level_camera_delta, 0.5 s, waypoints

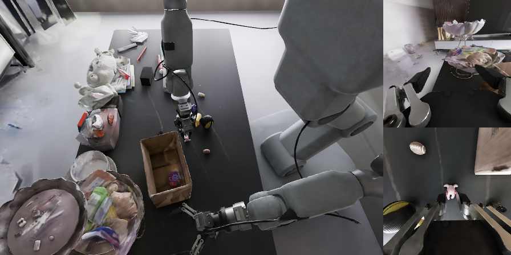R -21 877 541, 5 99 -16, -96 0 -29, 27. L -71 714 96, -95 26 -20, -21 -3 98, 100. Camera 894, 0 83 56, 100 0 0

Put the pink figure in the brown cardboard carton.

R499454501500500500473
